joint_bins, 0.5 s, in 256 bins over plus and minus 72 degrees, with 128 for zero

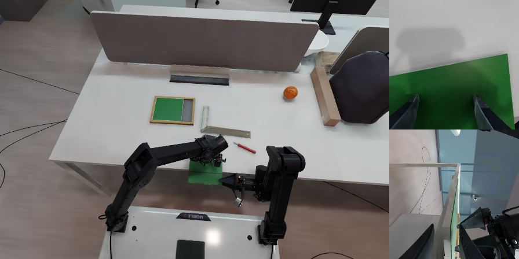R joints 3 125 15 68 -82 -133, 206 -121 4, 5 99 -9, 0 9 100, 32. L joints -54 122 93 -47 -14 -42, 303 -44 23, 30 -5 -95, -17 -98 -1, 67. Camera -101 -7 934, 53 3 -85, 7 -100 1

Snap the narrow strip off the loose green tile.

129 129 128 131 128 130 0 128 128 128 129 128 128 190
